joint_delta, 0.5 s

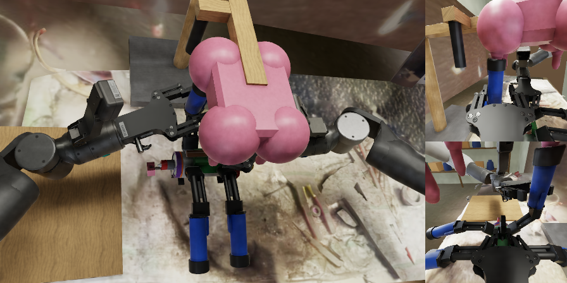R joints 79 47 -105 -87 70 -13 45, 409 -1 153, -3 96 -27, 100 3 1, 18. L joints -41 47 64 -84 -69 -30 -44, 467 42 224, 28 -92 27, -95 -31 -5, 46. Camera 154 193 707, 43 -30 -85, -11 -95 28

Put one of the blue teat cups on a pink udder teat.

R499498498500499502503482 L502506497500493495494507
